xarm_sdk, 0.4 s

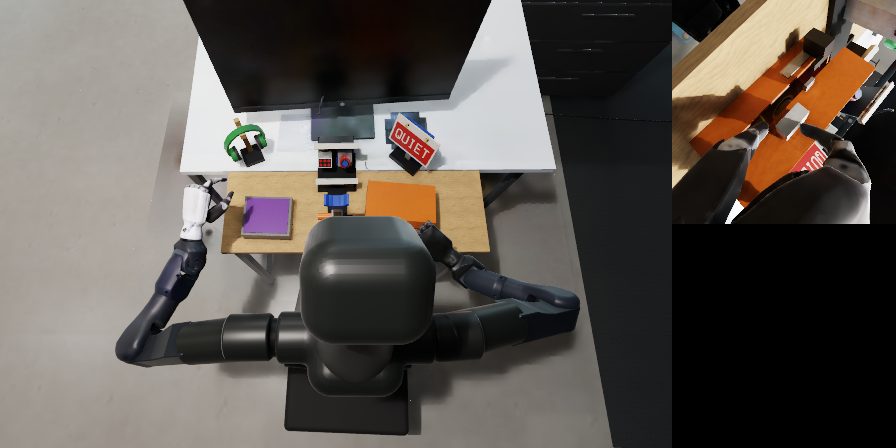R 318 -186 71, 73 42 -54, 16 66 74, 31, tips 16 92 171, 17 139 186, 0 92 117, -19 97 119, -36 103 117. L 386 322 245, 66 -70 -28, 59 26 76, 32, tips -3 93 164, -3 144 176, 10 97 113, 24 100 112, 41 104 109. Camera -16 19 1138, 31 1 -95, 0 -100 -1
right.set_servo_cartesian([318.1, -186.3, 71.4, 126.2, 24.4, 136.9])
right.set_gripper_position(268)
right.move_thumb(16.0, 92.4, 171.4)
right.move_index(16.7, 139.5, 186.1)
right.move_middle(0.0, 92.2, 116.8)
right.move_ring(-18.6, 97.0, 119.5)
right.move_little(-35.9, 102.9, 116.5)
left.set_servo_cartesian([386.4, 321.7, 244.7, 110.1, 35.7, 55.6])
left.set_gripper_position(283)
left.move_thumb(-3.1, 93.4, 163.7)
left.move_index(-2.5, 144.3, 175.8)
left.move_middle(9.7, 96.9, 112.6)
left.move_ring(24.4, 100.0, 112.0)
left.move_little(41.2, 103.7, 108.6)

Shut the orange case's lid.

right.set_servo_cartesian([314.9, -188.7, 54.3, 125.8, 28.7, 136.6])
right.set_gripper_position(264)
right.move_thumb(15.9, 93.1, 171.1)
left.set_servo_cartesian([386.5, 321.6, 244.6, 110.1, 35.7, 55.6])
left.set_gripper_position(331)
left.move_thumb(-3.0, 94.1, 163.5)
left.move_little(41.2, 103.7, 108.5)
